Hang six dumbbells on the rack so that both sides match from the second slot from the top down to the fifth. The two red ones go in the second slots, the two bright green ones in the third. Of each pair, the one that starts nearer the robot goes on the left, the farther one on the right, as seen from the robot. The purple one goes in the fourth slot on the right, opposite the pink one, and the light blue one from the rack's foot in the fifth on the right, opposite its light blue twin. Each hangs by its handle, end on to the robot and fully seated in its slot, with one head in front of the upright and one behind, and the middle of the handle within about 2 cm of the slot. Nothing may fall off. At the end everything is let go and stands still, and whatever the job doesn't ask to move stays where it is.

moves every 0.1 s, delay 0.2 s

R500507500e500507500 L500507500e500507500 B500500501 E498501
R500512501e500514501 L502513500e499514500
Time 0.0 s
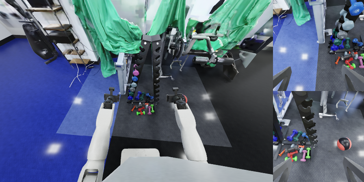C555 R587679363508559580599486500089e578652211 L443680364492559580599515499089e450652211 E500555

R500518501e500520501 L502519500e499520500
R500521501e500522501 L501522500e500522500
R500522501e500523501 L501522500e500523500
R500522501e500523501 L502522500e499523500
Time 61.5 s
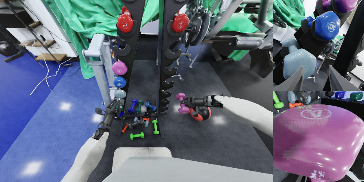C555 R585653332435569531431429515032e665574226 L465630321531471591567440458043e414634170 E500555

R481428521504500521490 L536628449429481455500e561509476
R481423521505499521490 L533604460442485466500e557516494
R481419522505499521490 L531587469453489473500e553519506
R482418521505498520490 L524574480462492480500
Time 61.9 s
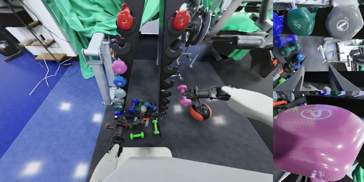C555 R582630339426560531441420514032e669567229 L474670306505545589520412543043e436629156 E500555

R481417520506497519490 L516565488469494486500
R480416519506496519490 L514563491473496489500
R480414518505495519490 L514567490473497490500
R480412518505495519490 L516571489474499491500
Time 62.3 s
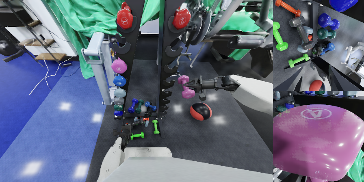C555 R578611345421554530447416510032e668565232 L482699296514582556492445583043e451635162 E500555

R482411520505496518490 L517571491476500492500
R484412521505497518490 L517573492480500494500
R483412520505497518490e494499523 L518575494482501495500
R484418517504498517490e495497521 L521573494487502496500e505514547
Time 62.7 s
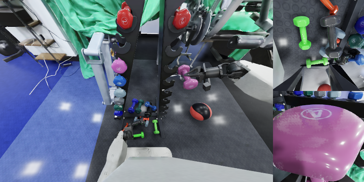C555 R572592350417550525450414505032e666567239 L486728291522594525485478596043e457642175 E500555

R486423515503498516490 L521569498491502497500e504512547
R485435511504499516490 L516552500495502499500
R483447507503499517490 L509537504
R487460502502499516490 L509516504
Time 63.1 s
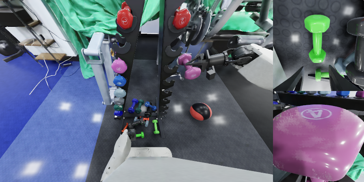C555 R569577355416548525451413503032e664567246 L494756288526596509485494599043e460646191 E500555

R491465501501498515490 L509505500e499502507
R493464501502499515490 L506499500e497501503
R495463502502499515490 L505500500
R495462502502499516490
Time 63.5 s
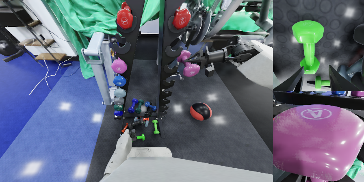C555 R566575356416547525452413502032e663568248 L496763288526596509485495599043e462647197 E500555

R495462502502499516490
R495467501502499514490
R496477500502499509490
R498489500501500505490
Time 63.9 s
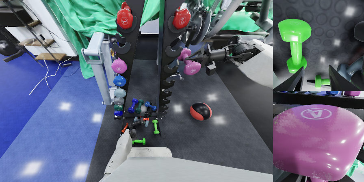C555 R566570357412541525458409502032e663568248 L496763289526596509485495599043e462647197 E500555

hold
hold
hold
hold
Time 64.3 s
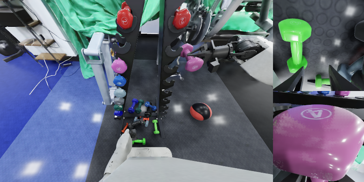C555 R565566357410536525463407500032e664567249 L496762289526596509485495599043e462647197 E500555

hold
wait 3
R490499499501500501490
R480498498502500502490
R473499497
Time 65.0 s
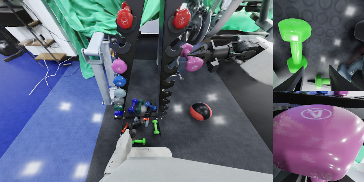C555 R565566357410535526464407501032e663568249 L496762289526596509485495599043e462648197 E500555

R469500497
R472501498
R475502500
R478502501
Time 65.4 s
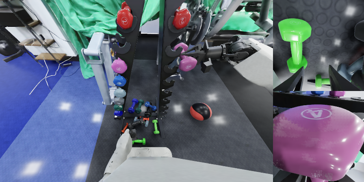C555 R555565356409532526467406500032e661570252 L496762289526596508485495599043e462648197 E500555

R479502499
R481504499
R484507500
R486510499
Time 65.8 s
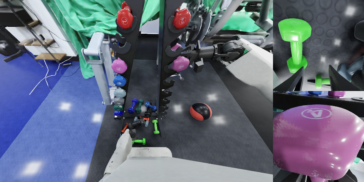C555 R548565357409532527467406500032e659574256 L496762289526596508485495599043e462648197 E500555

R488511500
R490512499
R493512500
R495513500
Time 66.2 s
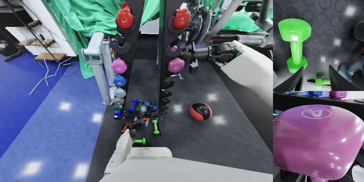C555 R543567357409532526467406500032e657576258 L496762289526596508485495599043e462648197 E500555

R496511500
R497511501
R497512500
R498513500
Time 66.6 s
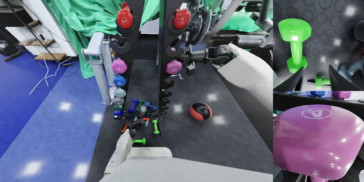C555 R542570357409532526466406500032e656577258 L496762289526596508485495599043e462648197 E500555

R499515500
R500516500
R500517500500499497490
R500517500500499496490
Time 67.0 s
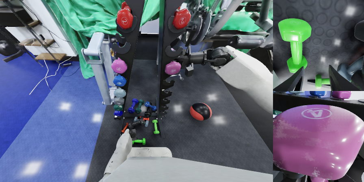C555 R541571357408530526469405499032e656578258 L496762289526596508485495599043e462648197 E500555

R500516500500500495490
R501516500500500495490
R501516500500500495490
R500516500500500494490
